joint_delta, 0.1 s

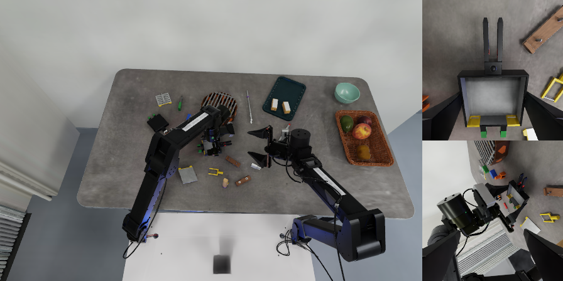R joints 11 68 38 4 -47 92, 307 -114 192, 46 81 -36, -49 -11 -86, 87. L joints -37 132 113 -68 2 43, 371 29 47, 2 -5 -100, -98 -18 -1, 76. Camera -126 47 979, 49 -1 -87, 1 -100 2

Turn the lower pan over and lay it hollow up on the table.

R500500500500500500501 L499521502492488504460
